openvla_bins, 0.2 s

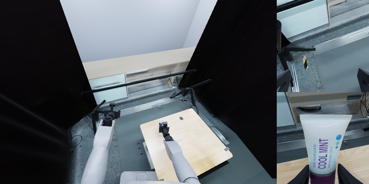R 252 348 976, -8 -42 90, 100 -5 7, 38. L -230 176 830, -7 -17 98, 99 11 9, 89. Base. Camera 1082, 1 -68 -73

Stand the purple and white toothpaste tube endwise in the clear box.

127 129 128 128 128 128 91 128 128 128 128 128 128 253 128 128 128
